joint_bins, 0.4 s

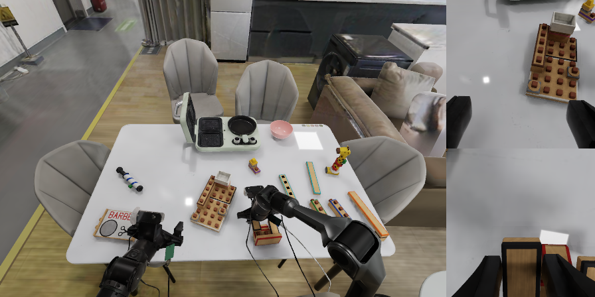R joints 34 105 -73 -3 53 31, 309 -77 67, 13 4 -99, 12 -99 -3, 30. L joints -19 38 -32 2 34 -5, 225 232 224, 78 -19 -59, -21 -98 3, 75. Camera -74 79 875, 69 -4 -73, -3 -100 2

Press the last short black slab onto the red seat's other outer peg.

127 129 127 128 129 128 54 129 126 129 126 126 131 228
